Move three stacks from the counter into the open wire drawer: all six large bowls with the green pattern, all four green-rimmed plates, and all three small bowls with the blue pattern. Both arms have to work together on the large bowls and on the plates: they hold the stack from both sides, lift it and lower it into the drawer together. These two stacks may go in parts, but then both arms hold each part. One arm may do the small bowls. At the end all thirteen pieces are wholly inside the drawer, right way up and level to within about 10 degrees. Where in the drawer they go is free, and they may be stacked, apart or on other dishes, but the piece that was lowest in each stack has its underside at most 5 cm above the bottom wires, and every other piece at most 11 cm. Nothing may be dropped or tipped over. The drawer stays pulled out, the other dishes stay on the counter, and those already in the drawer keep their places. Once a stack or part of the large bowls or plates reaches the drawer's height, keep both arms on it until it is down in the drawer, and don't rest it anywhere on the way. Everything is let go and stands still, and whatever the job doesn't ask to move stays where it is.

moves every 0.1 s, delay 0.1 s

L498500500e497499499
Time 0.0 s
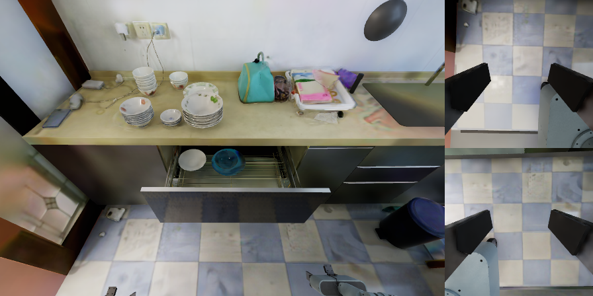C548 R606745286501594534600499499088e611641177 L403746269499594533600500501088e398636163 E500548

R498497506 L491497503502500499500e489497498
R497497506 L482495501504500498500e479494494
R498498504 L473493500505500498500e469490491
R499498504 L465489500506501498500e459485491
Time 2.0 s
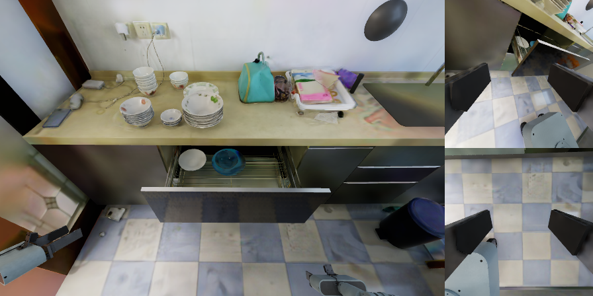C548 R606745287501594534600499499088e611641177 L380668312548548573585454474088e313565203 E500548

L540470523502501489500e500480555
L536476519501501490500e504484549
L533483513500501491500e505489542
L526485512501500493500e506492534
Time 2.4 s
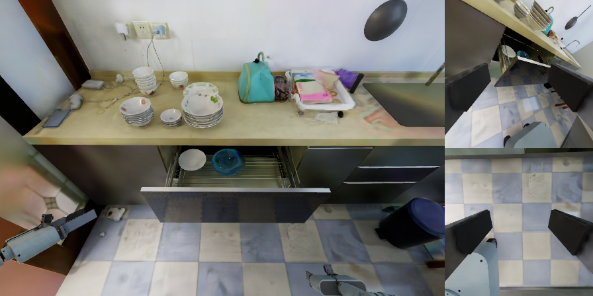C548 R606745287501594534600499499088e611641177 L393658319555540574578444472088e313558222 E500548

L520489508500500495500e505495525
L512494504e503497514
L505495503e501499505
L502496503
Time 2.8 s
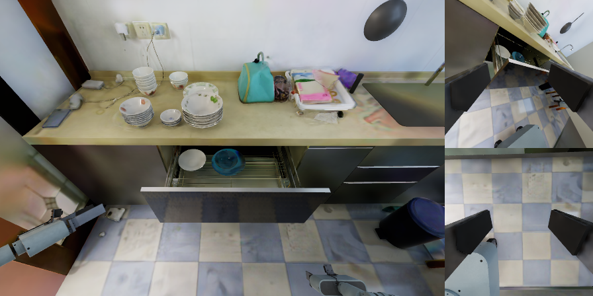C548 R606745287501594534600499499088e611641177 L399655322557537573575439473088e314556231 E500548

L501497502
L501497502
L501496502
L501496502
L501498502
hold
